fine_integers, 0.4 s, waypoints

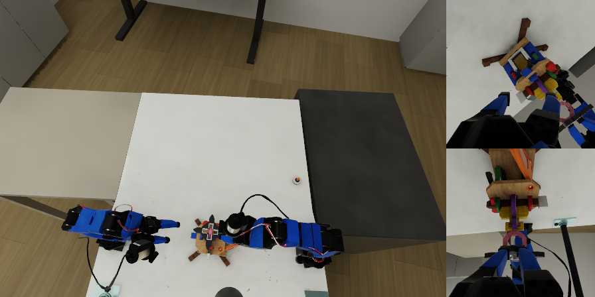R -6 -29 195, 0 71 -70, -100 5 5, 13. L -6 122 144, -4 -73 -68, 71 -51 49, 45. Camera -90 -19 824, 47 2 -88, 8 -100 2
-627,-2935,19509,-17009,18211,7671,1286,-590,12212,14387,21948,8876,-4416,4543

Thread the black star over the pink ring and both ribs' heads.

-432,-3020,18717,-17009,18211,7671,0,-589,12212,14385,21886,8939,-4467,4596
